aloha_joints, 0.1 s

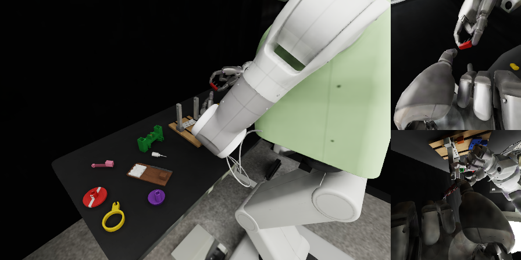R joints 88 -62 -31 95 -92 -50 7, 450 -167 200, 36 63 -68, -85 -7 -52, 44, tips -50 -71 199, -49 -127 200, -24 -79 96, -4 -83 91, 16 -88 80. L joints 43 -16 12 67 1 3 24, 433 -105 169, 31 -78 54, 51 -34 -79, 48, tips -48 67 199, -47 124 199, -25 76 99, -5 79 94, 14 82 85. Camera -67 610 564, 53 -62 -57, -76 -65 0
[0.754, -0.285, 0.202, 1.170, 0.020, 0.057, 0.413, 0.50, -0.048, 0.067, 0.199, -0.047, 0.124, 0.199, -0.025, 0.076, 0.099, -0.005, 0.079, 0.094, 0.014, 0.082, 0.085, 1.537, -1.089, -0.541, 1.659, -1.602, -0.871, 0.122, 0.46, -0.050, -0.071, 0.199, -0.049, -0.127, 0.200, -0.024, -0.079, 0.096, -0.004, -0.083, 0.091, 0.016, -0.088, 0.080]

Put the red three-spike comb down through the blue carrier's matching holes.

[0.761, -0.271, 0.204, 1.174, 0.021, 0.037, 0.407, 0.33, -0.046, 0.071, 0.198, -0.046, 0.119, 0.198, -0.025, 0.076, 0.099, -0.005, 0.079, 0.094, 0.014, 0.082, 0.085, 1.537, -1.089, -0.541, 1.659, -1.602, -0.871, 0.122, 0.00, -0.050, -0.070, 0.199, -0.049, -0.127, 0.200, -0.024, -0.079, 0.096, -0.004, -0.083, 0.091, 0.016, -0.088, 0.080]
